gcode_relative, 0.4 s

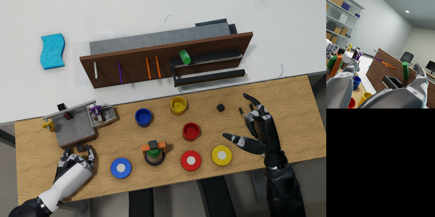R 399 -140 205, 38 89 24, 77 -45 45, 92, tips 6 75 176, 8 181 181, -6 95 121, -25 98 124, -43 98 120. L 411 272 39, 94 9 -34, 9 -100 -1, 42, tips 4 109 164, 5 174 168, 14 112 108, 34 115 106, 51 120 104. Camera 182 60 1021, 31 -4 -95, -13 -99 0

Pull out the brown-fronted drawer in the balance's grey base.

T2 G91 G1 X3.9 Y0.1 Z-6.0 A0.0 B0.0 C0.0 S0.0
T2 M100 (thumb) 0.1 9.3 -2.4
T2 M100 (index) 0.3 -14.4 -1.0
